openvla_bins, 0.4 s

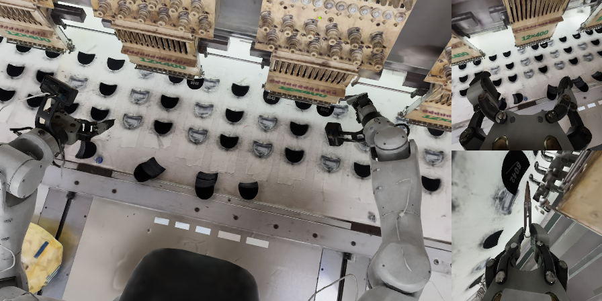R 376 -147 1216, -14 -59 80, -38 -71 -59, 13. L -321 -100 991, 38 -56 74, 89 45 -11, 120. Camera 1194, 0 -27 -96

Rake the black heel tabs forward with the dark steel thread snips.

129 132 132 128 128 128 0 128 128 128 128 128 128 255
